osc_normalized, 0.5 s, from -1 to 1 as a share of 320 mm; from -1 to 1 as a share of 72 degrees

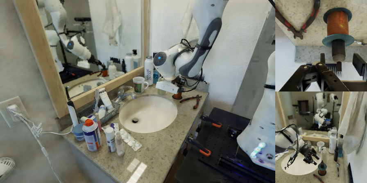R 457 -190 126, 1 -74 -67, 100 3 -2, 54. Camera 115 596 524, 59 -65 -48, -75 -66 -2

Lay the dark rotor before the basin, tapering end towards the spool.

[0.000, -0.002, 0.001, 0.001, 0.004, 0.000, -0.22]
